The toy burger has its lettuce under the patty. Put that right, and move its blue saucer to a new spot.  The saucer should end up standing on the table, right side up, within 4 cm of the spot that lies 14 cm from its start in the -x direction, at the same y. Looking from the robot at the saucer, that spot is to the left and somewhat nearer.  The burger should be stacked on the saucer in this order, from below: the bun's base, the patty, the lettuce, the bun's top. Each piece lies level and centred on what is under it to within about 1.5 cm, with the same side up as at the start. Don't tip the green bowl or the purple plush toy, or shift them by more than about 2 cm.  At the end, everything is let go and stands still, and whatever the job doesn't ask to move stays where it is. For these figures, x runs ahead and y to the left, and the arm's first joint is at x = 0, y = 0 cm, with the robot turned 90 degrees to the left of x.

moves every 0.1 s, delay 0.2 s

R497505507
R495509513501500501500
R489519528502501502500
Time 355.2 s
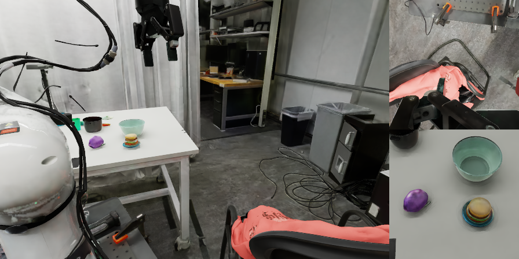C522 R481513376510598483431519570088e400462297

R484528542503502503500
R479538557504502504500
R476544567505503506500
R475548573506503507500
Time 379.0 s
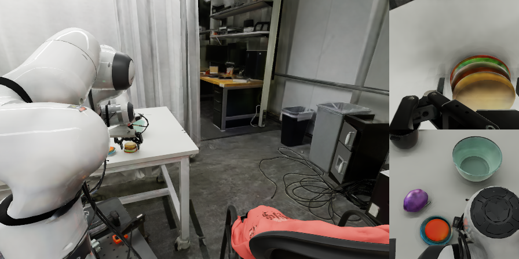C522 R414636515501598521400500504088e432514400

R501493496
R501493495
R501494495
R501494495
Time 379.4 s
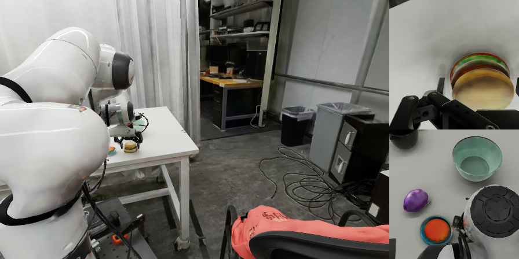C522 R414635515501598521400500504088e432514400

R501494495
R501496496
R501498497
R501500498
hold
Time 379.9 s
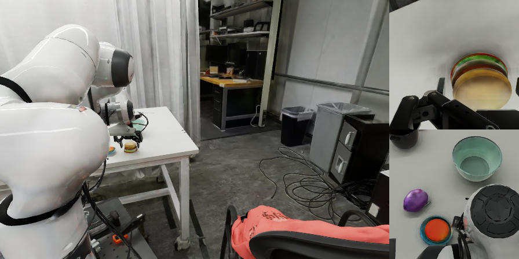C522 R414634514501598521400500504088e432512400

hold
hold
hold
hold
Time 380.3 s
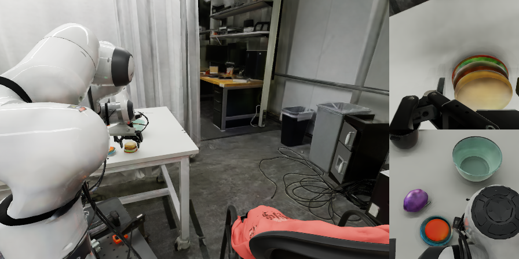C522 R414634514501598521400500504088e432512400

R500500501500500500460
R500500501500500500460
R500500501500500500462
R500500501500500500471
R500500501500500500480
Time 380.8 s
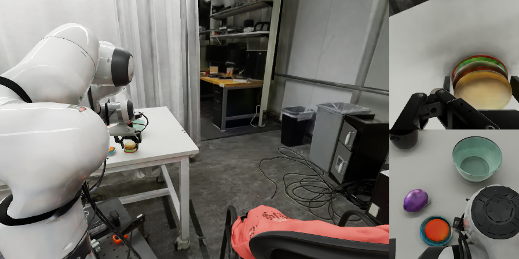C522 R414634514501598521400500504068e432512400

R500501501500500499480
R500501501500500499480
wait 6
R500500501
hold
R501496502
R502492502
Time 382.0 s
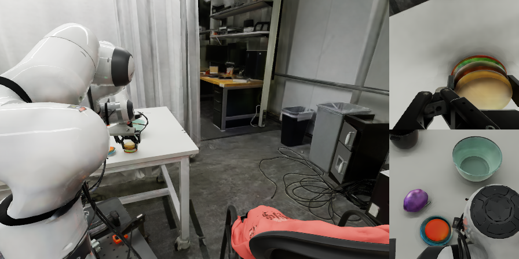C522 R414634513501598520400500504068e432512400

R498484501
R494477499
R481474494
R469473490
